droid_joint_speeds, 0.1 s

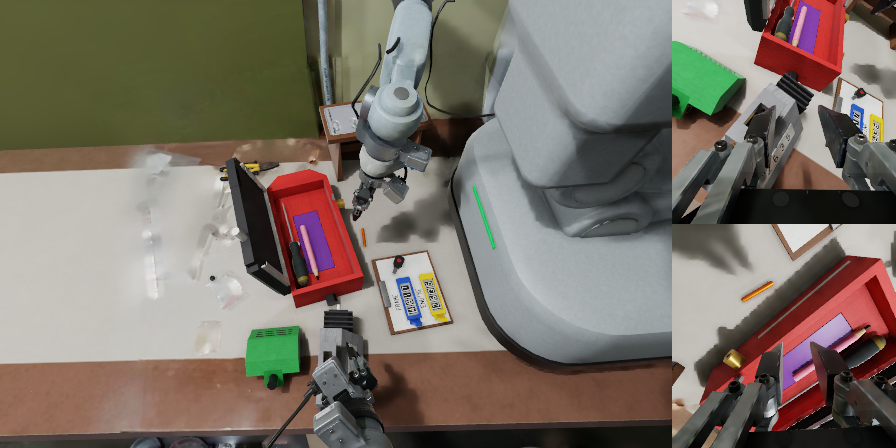R joints -32 52 -50 112 -61 -11 -75, 297 -73 154, 21 5 -98, 42 90 14, 25. L joints 10 -25 73 -73 -63 -8 50, 366 246 176, 8 -78 -62, -85 -39 37, 36. Camera 379 439 911, -3 -54 -84, -100 8 -1

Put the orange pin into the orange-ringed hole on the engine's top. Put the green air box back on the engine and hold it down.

[-0.19, -0.09, 0.74, -0.40, 1.31, -0.23, 0.01, 0.74, 0.10, -0.34, -0.20, 0.59, -0.98, 0.99, -0.09, 0.63]
